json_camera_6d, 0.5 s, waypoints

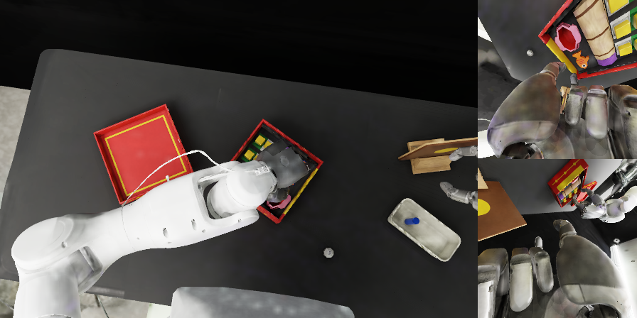R 407 27 800, -59 -10 80, -40 90 -18, 46, tips -53 -67 198, -50 -122 198, -26 -77 96, -8 -80 90, 10 -87 79. L 112 51 910, 13 26 96, 52 -84 16, 22, tips -46 80 192, -44 109 192, -25 79 99, -6 81 93, 14 87 84. Camera 1030, 0 -19 -98
{"right": {"position": [0.407, 0.027, 0.800], "rotation": [0.701, 0.426, 0.571, -0.400, 0.899, -0.180], "gripper": 0.046, "thumb": [-0.053, -0.067, 0.198], "index": [-0.050, -0.122, 0.198], "middle": [-0.026, -0.077, 0.096], "ring": [-0.008, -0.080, 0.090], "little": [0.010, -0.087, 0.079]}, "left": {"position": [0.112, 0.051, 0.910], "rotation": [-0.844, -0.476, 0.246, 0.519, -0.840, 0.157], "gripper": 0.022, "thumb": [-0.046, 0.080, 0.192], "index": [-0.044, 0.109, 0.192], "middle": [-0.025, 0.079, 0.099], "ring": [-0.006, 0.081, 0.093], "little": [0.014, 0.087, 0.084]}}

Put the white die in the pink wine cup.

{"right": {"position": [0.407, 0.027, 0.800], "rotation": [0.702, 0.426, 0.571, -0.400, 0.899, -0.179], "gripper": 0.048, "thumb": [-0.053, -0.067, 0.198], "index": [-0.050, -0.122, 0.198], "middle": [-0.026, -0.077, 0.096], "ring": [-0.008, -0.080, 0.090], "little": [0.010, -0.087, 0.079]}, "left": {"position": [0.112, 0.046, 0.883], "rotation": [-0.844, -0.476, 0.246, 0.519, -0.840, 0.159], "gripper": 0.025, "thumb": [-0.046, 0.080, 0.192], "index": [-0.044, 0.109, 0.192], "middle": [-0.025, 0.079, 0.099], "ring": [-0.006, 0.081, 0.093], "little": [0.014, 0.087, 0.084]}}
